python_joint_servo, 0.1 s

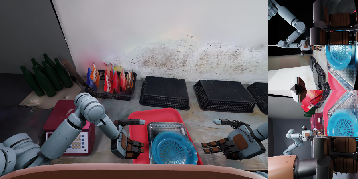R joints 129 -88 97 97 22 -137 -78, 328 -354 254, 19 96 22, 44 -28 85, 144, tips -79 -43 124, -125 -203 93, -100 -217 87, -14 -81 61, 5 -92 52. L joints -122 -100 -54 84 -27 -103 44, 325 -43 254, 11 -97 23, -39 -26 -89, 147, tips -81 47 121, -118 210 87, -93 223 82, -12 83 62, 8 92 53. Torso joints 296. Base. Camera 59 -1 806, 71 1 -70, 1 -100 0
right.servo_j([2.244, -1.542, 1.686, 1.686, 0.392, -2.394, -1.357])
right.gripper.move(0.144)
right.move_thumb(-0.079, -0.043, 0.124)
right.move_index(-0.125, -0.203, 0.093)
right.move_middle(-0.100, -0.217, 0.087)
right.move_ring(-0.014, -0.081, 0.061)
right.move_little(0.005, -0.092, 0.052)
left.servo_j([-2.124, -1.744, -0.936, 1.462, -0.470, -1.802, 0.775])
left.gripper.move(0.147)
left.move_thumb(-0.081, 0.047, 0.121)
left.move_index(-0.118, 0.210, 0.087)
left.move_middle(-0.093, 0.223, 0.082)
left.move_ring(-0.012, 0.083, 0.062)
left.move_little(0.008, 0.092, 0.053)
torso.move(0.296)
base.move(0.000, 0.000, 0.000)

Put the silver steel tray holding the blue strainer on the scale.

right.servo_j([2.238, -1.544, 1.682, 1.678, 0.388, -2.375, -1.358])
right.move_index(-0.125, -0.203, 0.092)
right.move_middle(-0.101, -0.217, 0.086)
right.move_ring(-0.014, -0.081, 0.062)
right.move_little(0.005, -0.092, 0.053)
left.servo_j([-2.118, -1.741, -0.937, 1.461, -0.469, -1.794, 0.783])
left.move_middle(-0.092, 0.222, 0.082)
left.move_ring(-0.012, 0.082, 0.061)
